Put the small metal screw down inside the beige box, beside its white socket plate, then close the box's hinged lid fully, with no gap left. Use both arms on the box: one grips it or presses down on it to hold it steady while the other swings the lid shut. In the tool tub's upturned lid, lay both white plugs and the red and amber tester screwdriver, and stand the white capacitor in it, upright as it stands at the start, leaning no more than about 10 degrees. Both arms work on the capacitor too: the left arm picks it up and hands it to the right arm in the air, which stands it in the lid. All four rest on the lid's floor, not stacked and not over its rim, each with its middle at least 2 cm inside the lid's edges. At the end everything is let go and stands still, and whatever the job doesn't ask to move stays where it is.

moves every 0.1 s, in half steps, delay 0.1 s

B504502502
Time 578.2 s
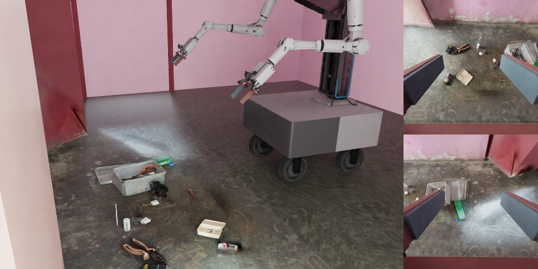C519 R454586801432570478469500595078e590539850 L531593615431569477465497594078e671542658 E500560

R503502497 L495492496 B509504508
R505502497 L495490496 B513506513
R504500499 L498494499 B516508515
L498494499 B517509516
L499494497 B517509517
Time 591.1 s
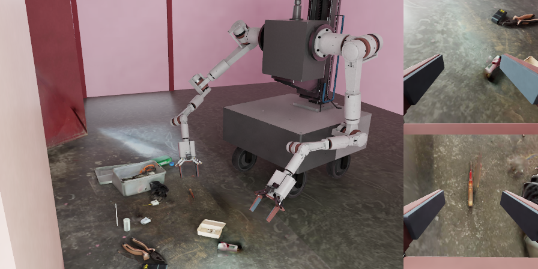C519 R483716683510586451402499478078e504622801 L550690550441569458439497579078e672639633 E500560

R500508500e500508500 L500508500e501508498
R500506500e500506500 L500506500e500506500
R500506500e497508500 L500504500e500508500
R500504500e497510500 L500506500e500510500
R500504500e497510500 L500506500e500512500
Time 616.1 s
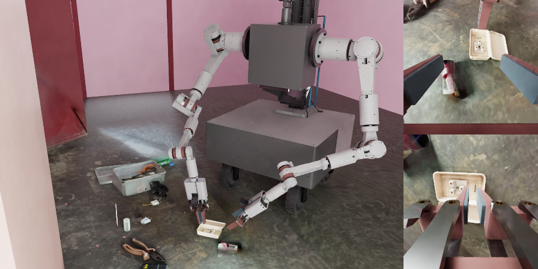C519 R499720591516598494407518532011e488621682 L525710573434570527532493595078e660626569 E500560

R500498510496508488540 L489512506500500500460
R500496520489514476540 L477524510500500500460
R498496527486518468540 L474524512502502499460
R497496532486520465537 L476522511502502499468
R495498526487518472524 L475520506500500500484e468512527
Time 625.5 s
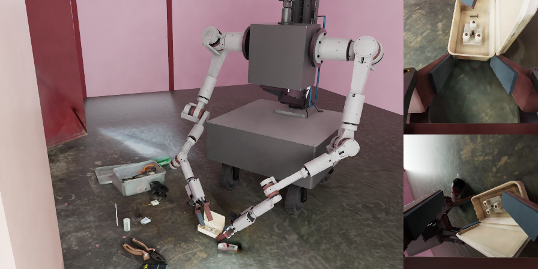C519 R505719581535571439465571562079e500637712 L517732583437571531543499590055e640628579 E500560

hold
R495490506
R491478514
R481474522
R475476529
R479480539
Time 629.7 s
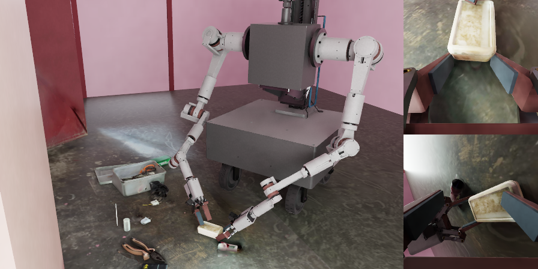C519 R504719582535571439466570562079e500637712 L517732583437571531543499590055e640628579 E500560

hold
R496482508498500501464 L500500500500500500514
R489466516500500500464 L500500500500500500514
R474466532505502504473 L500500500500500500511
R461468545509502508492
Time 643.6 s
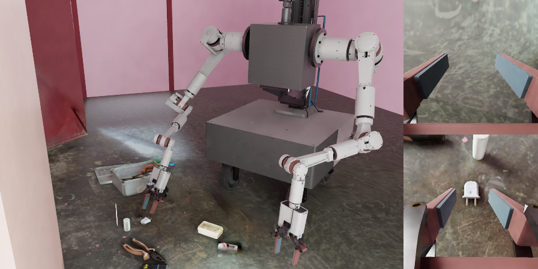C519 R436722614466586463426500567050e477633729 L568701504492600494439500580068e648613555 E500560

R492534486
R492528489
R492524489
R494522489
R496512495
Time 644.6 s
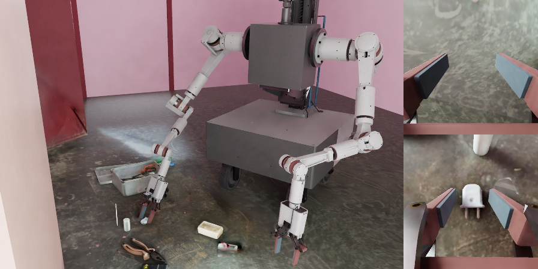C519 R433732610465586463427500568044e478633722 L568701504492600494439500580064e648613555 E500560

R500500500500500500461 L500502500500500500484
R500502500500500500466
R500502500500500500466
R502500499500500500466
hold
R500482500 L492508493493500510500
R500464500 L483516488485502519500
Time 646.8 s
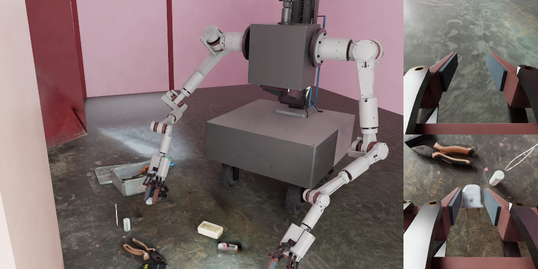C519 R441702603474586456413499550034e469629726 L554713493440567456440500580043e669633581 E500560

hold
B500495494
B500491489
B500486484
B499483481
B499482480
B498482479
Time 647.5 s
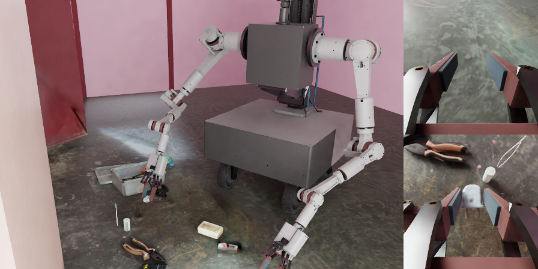C519 R436702609473586457415499552034e468629731 L547713496439567457442500582043e664633581 E500560

B498482479
B498482479
B499482479
B499482479
B499482479
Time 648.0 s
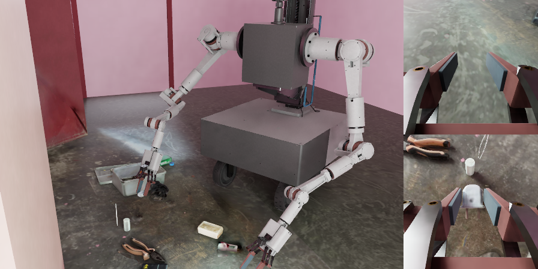C519 R428702621471586458417499556034e466629741 L534713503437567460446500584043e655633582 E500560

B498482480
B498481480
B498481479
B499481479
B499482479
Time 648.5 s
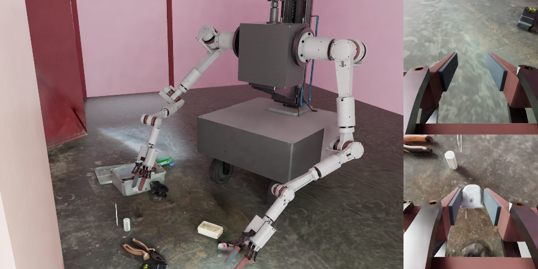C519 R421702634469586460420499560034e465629752 L521713510435567463450500587043e645633583 E500560

B499482479
B499482479
B499482479
B498482479
B498482480
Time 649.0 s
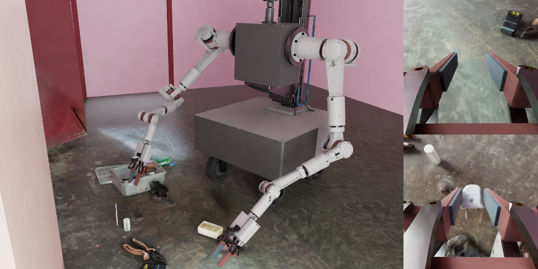C519 R414702646467586461423499564034e463629762 L507713518434567466455500589043e636633585 E500560

B498482480
B499482480
B499482479
B499482479
B499482479
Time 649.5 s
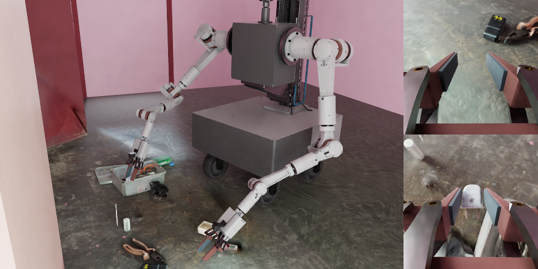C519 R408702659466586463426499567034e463629773 L495713527432567470459500591043e626633588 E500560

B499482479
B499482480
B499482479
B499482480
B499482479
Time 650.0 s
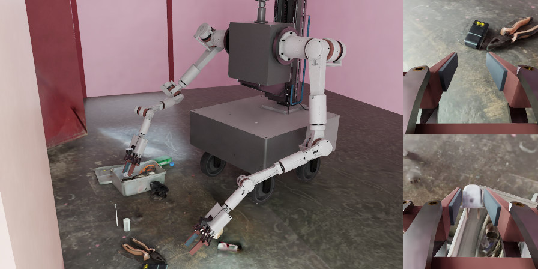C519 R403702673464586465429499571034e463629783 L483713536431567473464500593043e617633590 E500560

B499482479
B499482479
B498482479
B498482480
B499482480
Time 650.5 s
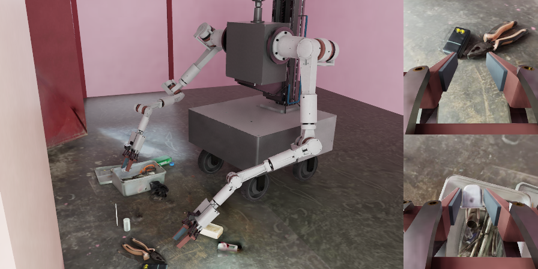C519 R398702686462586467433499574034e463629794 L472713546429567476468500595043e608633594 E500560

B499482479
B499482479
B499482479
B499482479
B499482480
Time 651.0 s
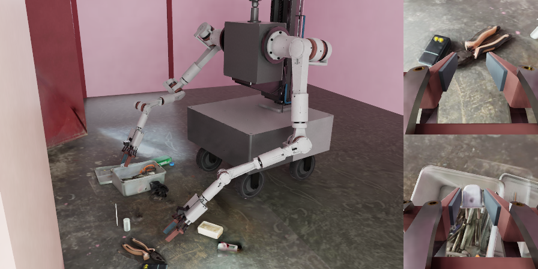C519 R394702700461586468437499577034e464629804 L461713556428567480473500596043e599633597 E500560

B499482480
B499482480
B499482479
B499482479
B499482479
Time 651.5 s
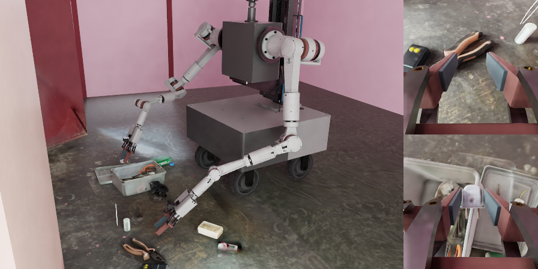C519 R390702714459586470440499580034e466629814 L450713567428567483477500597043e591633601 E500560

B499482479
B499482479
B499482480
B499482480
B499482479
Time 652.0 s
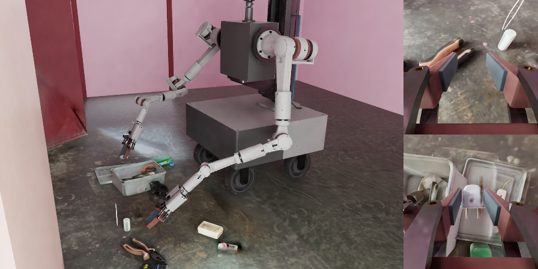C519 R387702728458586472444499583034e468629825 L440713579427567487482500598043e582633606 E500560

B499482479
B499482479
B499482479
B499482480
B500486485
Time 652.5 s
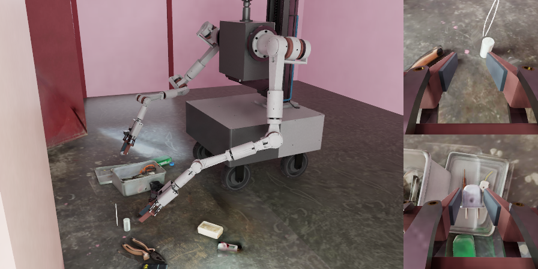C519 R385702742456586474449499586034e470629835 L431713590426567490487500599043e574633611 E500560

B500491491
hold
hold
hold
hold
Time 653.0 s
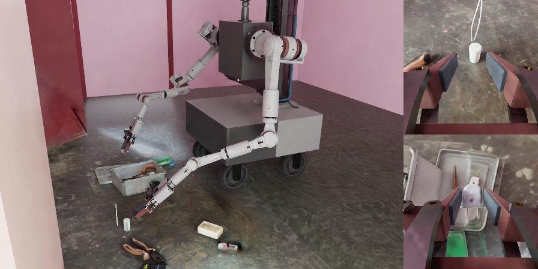C519 R384702749456586475450499587034e472629840 L427713596426567492489500599043e570633613 E500560

hold
R500518500
R499534502
R498550504
R498560506
R501562507
R500562506499500497490
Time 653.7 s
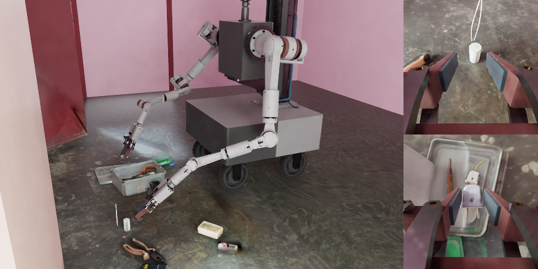C519 R383713750455586475450499587034e473630838 L427713596426567492489500599043e570633613 E500560

R501552503
R501542503
R501534503
R499528502
R501526498
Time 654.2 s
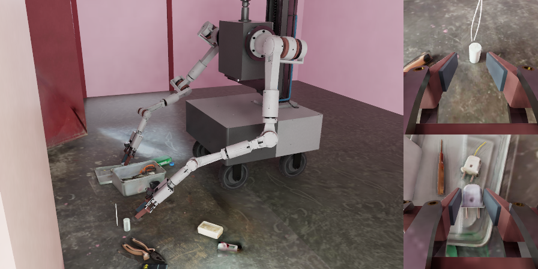C519 R383725751456586475450500587034e474631835 L427713596426567492489500599043e570633613 E500560

R503524499
R503514499
R500504500
hold
hold
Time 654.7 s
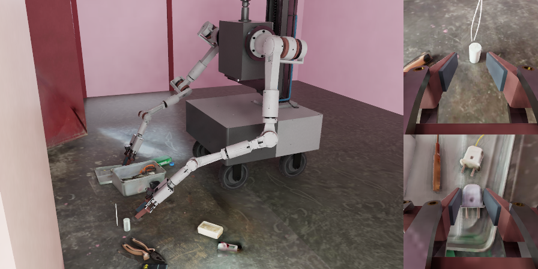C519 R383729751457587475450500587034e474631834 L427713596426567492489500599043e570633613 E500560

R500502500500502500518
R500500500500502500518
R500500500500500500515
hold
hold
hold
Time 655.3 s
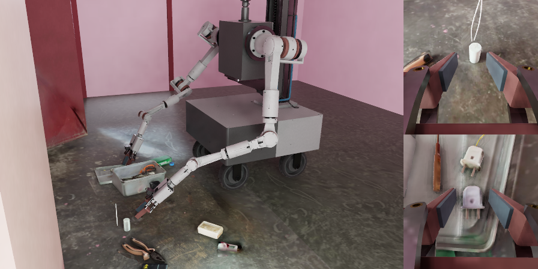C519 R383729751456587475450500587050e474631834 L427713596426567492489500599043e569633614 E500560

hold
R507486503 L486512503
R513472505 L474522505
R515460511 L468528504
R518452514 L464528504501500498500
R515462511 L468524504
R510474506 L472520499
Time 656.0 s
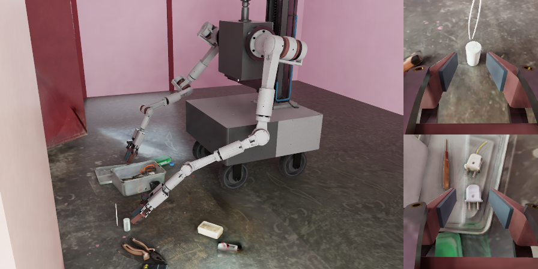C519 R387720752457587475450500587050e476631839 L420720597427568492489500599043e561631617 E500560

R505488504 L479520498
L479516498
L487508499
L496500500
hold
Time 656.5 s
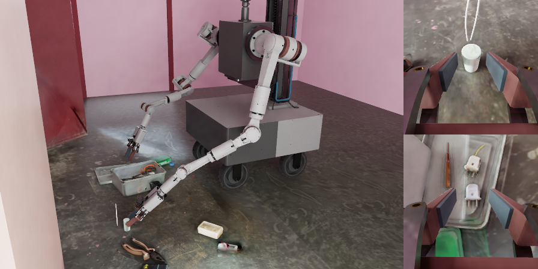C519 R388717753456586475450500587050e476631841 L416724597427568492489500599043e552629619 E500560

hold
L498500499500500500460
L500500500500500500460
L500500500500500500469
L500502500500500500474
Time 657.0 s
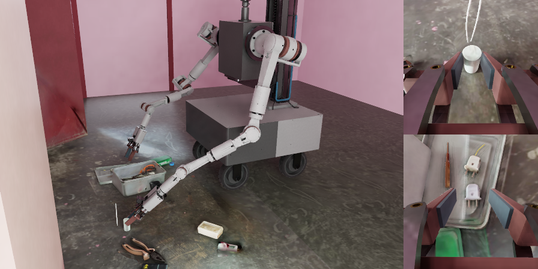C519 R388717753456586475450500587050e477631842 L415724597427568492489500599027e552629618 E500560

L500502500500500500474
L500500500500500500474
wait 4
R511490485497492501494 L501480503
R518478471496484505494 L503460508
R531466450494474508500 L506456533501518498490
R545456432492466510500 L515462554500534496490
R555452419492464510500 L528468574495550476490
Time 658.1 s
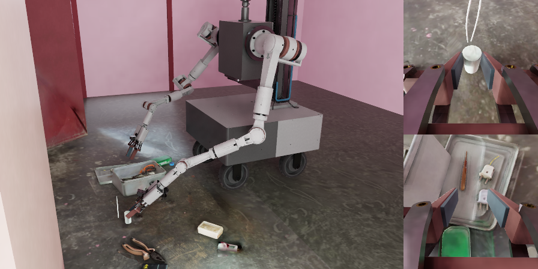C519 R393711745457583465438501578045e477631844 L416717603427569500498499600027e555627611 E500560

R561452410492462510500 L534474601492562458490
R561460410485454509500 L528472594488560460490
R557466415482448508500 L518468577486552470490e428454502
R549476429485454505500 L508472564493540486490e465496527
R541482437486460503500 L508482555500530496490
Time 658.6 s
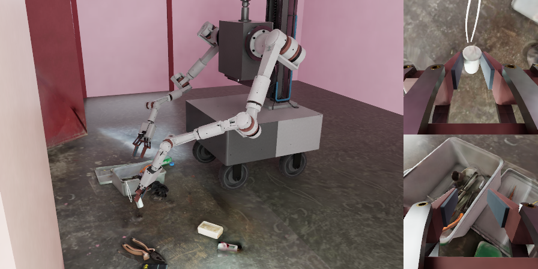C519 R410700720472574439410503545045e473629847 L424710626458588523548501588027e540607593 E500560

R532486448488468504500 L511488546502526501490
R525492460492476503500 L509488541505524504490e512524518
R532492455490472503500 L517486559514538514490e525534517
R537490446488468502500 L522480584525550523490
R539488441485456505500e498510441 L529478592532552522490
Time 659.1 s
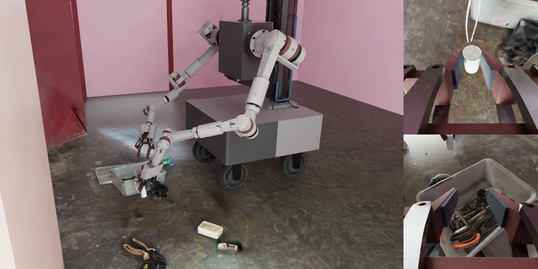C519 R419696707491566425401502515045e467626842 L428705642463582543575500566026e539611597 E500560

R544484434479444504500e496512416 L528474600535552519490
R544484429485464500500 L522476585522544509490
R536484433494486500500 L514478571510536502490
R531486450496490500500 L508484549504526502490
R523490464497492501500 L506488533500518500490
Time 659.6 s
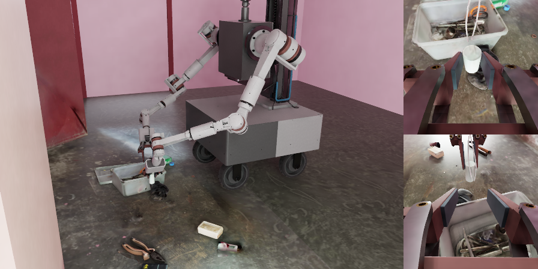C519 R430693690515557419402500482045e466628827 L436700664480568571596499528027e533611605 E500560

R511496483 L503496519500510500490
R502498494e509506493 L498498506
Re509506495
hold
hold
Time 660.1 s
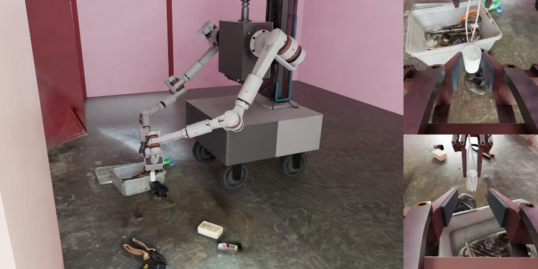C519 R432692687517556419402500479045e466628822 L436699667484567572598499522027e529609608 E500560

hold
R504512484
R508522471
R511532457
R513538447
R514532450
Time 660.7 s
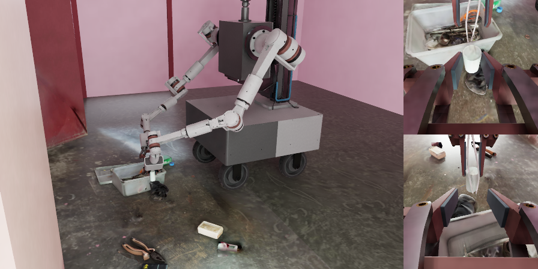C519 R433698680517556419402499479045e468628815 L436699667484567572598499522027e529609608 E500560

R510528461499500497500
R510522465
R510518470
R509514473
R506516474
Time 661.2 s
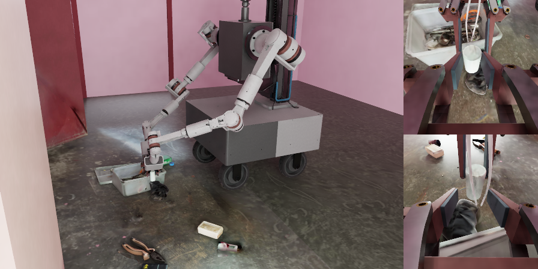C519 R436705671517556419402500479045e471628802 L436699667484567572598499522027e529609608 E500560

R503510486
R502500494
hold
hold
R500500500500500500460
